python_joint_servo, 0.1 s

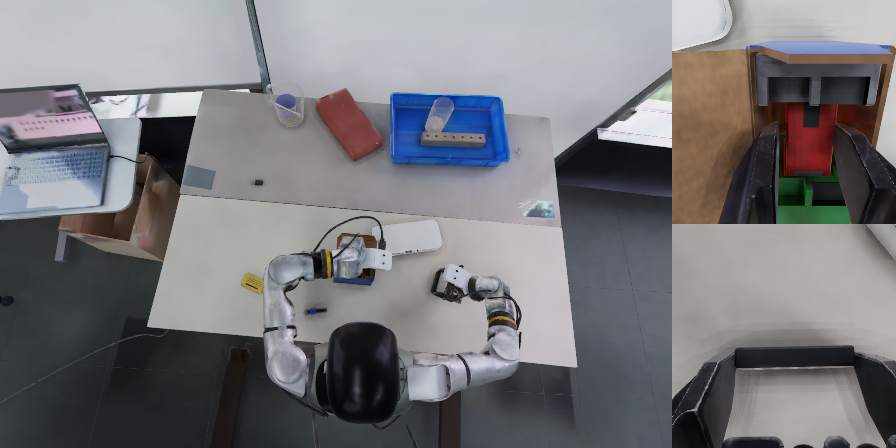R joints -22 -71 43 33 37 -22 63, 241 -250 14, 20 61 -77, 94 -33 -1, 63. L joints -93 25 -77 1 -41 73 -47, 260 -15 88, -1 -15 -99, -100 5 0, 26. Camera 43 50 1084, 32 0 -95, 3 -100 1
right.servo_j([-0.383, -1.237, 0.744, 0.574, 0.642, -0.392, 1.105])
right.gripper.move(0.063)
left.servo_j([-1.630, 0.433, -1.350, 0.011, -0.722, 1.272, -0.826])
left.gripper.move(0.026)

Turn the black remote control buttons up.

right.servo_j([-0.383, -1.237, 0.744, 0.574, 0.641, -0.393, 1.105])
right.gripper.move(0.022)
left.servo_j([-1.629, 0.436, -1.351, 0.007, -0.722, 1.274, -0.824])
left.gripper.move(0.038)
